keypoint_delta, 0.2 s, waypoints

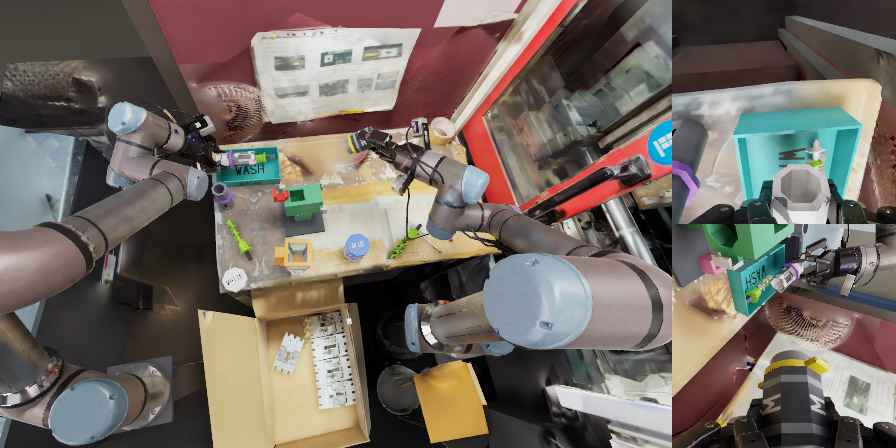R 148 706 496, -72 35 60, -47 -88 -5, 51. L -271 897 524, 48 85 19, -13 -15 98, 43. Camera 982, 9 94 34, 100 -10 0

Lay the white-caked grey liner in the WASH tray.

R500500500480465498518537502 L511539496499508464489496544
